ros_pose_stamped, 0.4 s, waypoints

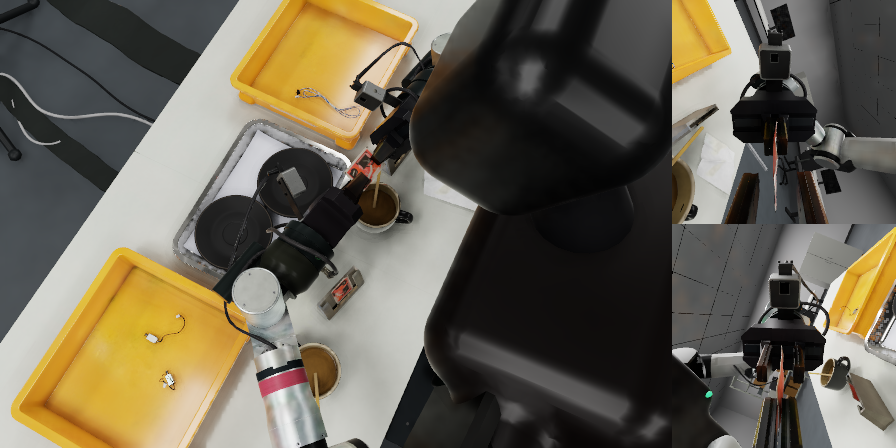R 244 -153 216, 18 98 13, 36 6 -93, 2. L 254 -90 223, -16 -98 -7, -34 -1 94, 26. Camera 143 203 959, 14 -28 -95, -89 -45 0
right_pose: {position: {x: 0.2439, y: -0.1529, z: 0.2157}, orientation: {x: -0.658, y: -0.056, z: -0.198, w: 0.724}}
right_gripper: {position: 0.0024}
left_pose: {position: {x: 0.2538, y: -0.0901, z: 0.2235}, orientation: {x: 0.710, y: -0.184, z: 0.060, w: 0.678}}
left_gripper: {position: 0.0260}

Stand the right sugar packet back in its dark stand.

right_pose: {position: {x: 0.2438, y: -0.2194, z: 0.2076}, orientation: {x: -0.769, y: -0.193, z: -0.191, w: 0.578}}
right_gripper: {position: 0.0000}
left_pose: {position: {x: 0.2425, y: -0.0072, z: 0.2045}, orientation: {x: 0.777, y: -0.221, z: 0.090, w: 0.583}}
left_gripper: {position: 0.0257}
